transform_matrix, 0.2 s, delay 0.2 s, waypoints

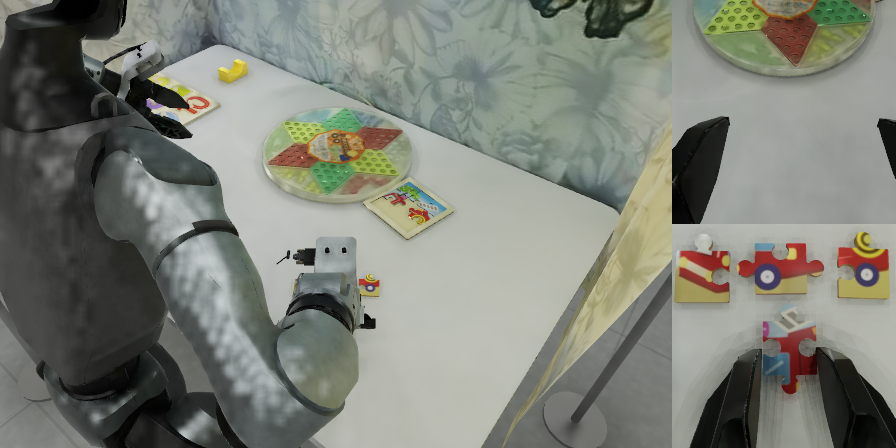R 165 -188 11, 46 34 -82, 60 -80 0, 28. L 234 187 127, 65 -48 -58, -59 -81 1, 81. Camera -156 -451 579, 55 46 -70, 64 -77 0
right matrix: 0.653 0.600 0.462 0.165 0.492 -0.800 0.343 -0.188 0.576 0.003 -0.818 0.011; gripper: 0.028
left matrix: 0.478 -0.588 0.652 0.234 -0.336 -0.809 -0.483 0.187 0.812 0.012 -0.584 0.127; gripper: 0.081

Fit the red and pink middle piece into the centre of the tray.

right matrix: 0.666 0.596 0.448 0.163 0.494 -0.803 0.333 -0.188 0.558 0.000 -0.830 0.019; gripper: 0.023
left matrix: 0.476 -0.597 0.646 0.234 -0.342 -0.802 -0.489 0.187 0.810 0.011 -0.586 0.127; gripper: 0.082
